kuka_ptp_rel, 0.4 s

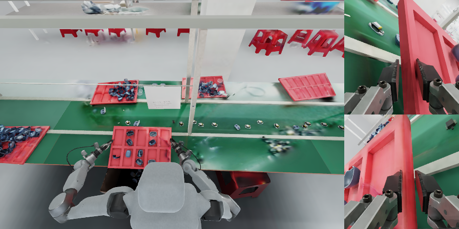R joints -59 59 -7 115 71 -3 22, 522 3 102, 84 49 -22, 24 -71 -67, 19. L joints 79 -17 -22 -68 -103 9 55, 498 515 94, 84 -52 -17, -28 -68 68, 20. Camera -88 -46 1231, 62 3 -79, 4 -100 -1

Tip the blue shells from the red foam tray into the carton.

R: PTP_REL {A1 -1.25, A2 -0.87, A3 -0.51, A4 1.17, A5 -3.16, A6 2.56, A7 -1.64}
R: GRIP(0.0)
L: PTP_REL {A1 3.57, A2 -0.29, A3 -2.43, A4 -0.77, A5 -1.23, A6 -4.02, A7 2.15}
L: GRIP(0.0)
